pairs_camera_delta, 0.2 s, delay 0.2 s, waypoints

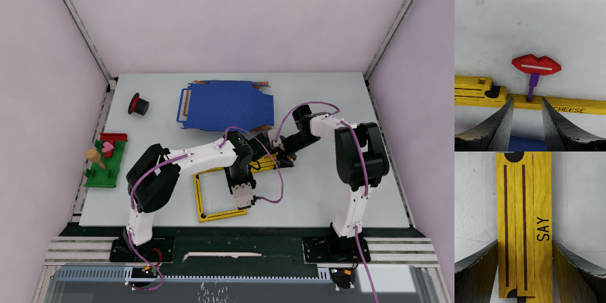R 169 33 1034, -74 45 50, -19 -86 48, 55. L 37 84 970, 8 51 86, -97 23 -5, 30. Camera 941, -3 -49 -87

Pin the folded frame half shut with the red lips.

R: position x=-2 y=+5 z=-6 rotation rx=-1.5 ry=-0.9 rz=-0.6 grip=-41 | L: position x=-7 y=+3 z=+8 rotation rx=+1.0 ry=-2.1 rz=+1.3 grip=-1
